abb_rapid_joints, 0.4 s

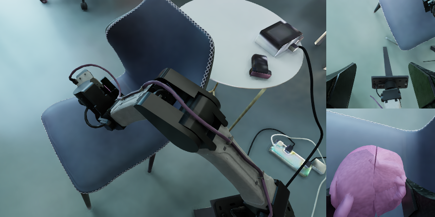R joints 48 147 90 17 31 -4, 450 77 526, 83 14 -55, 39 -83 39, 64. L joints 12 87 109 -86 6 10, 280 332 899, 45 -1 -89, 0 -100 1, 87. Camera 31 -6 1162, 47 -16 -87, -19 -98 8
T_ROB_R: MoveAbsJ [47.9,147.1,90.2,17.1,31.5,-4.3], vmax, fine, tool0;
T_ROB_R: g_MoveTo 63.6;
T_ROB_L: MoveAbsJ [11.7,86.5,109.2,-86.2,5.7,10.3], vmax, fine, tool0;
T_ROB_L: g_MoveTo 87.0;

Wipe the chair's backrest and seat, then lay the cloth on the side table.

T_ROB_R: MoveAbsJ [44.3,151.3,98.6,22.3,18.0,8.7], vmax, fine, tool0;
T_ROB_R: g_MoveTo 57.9;
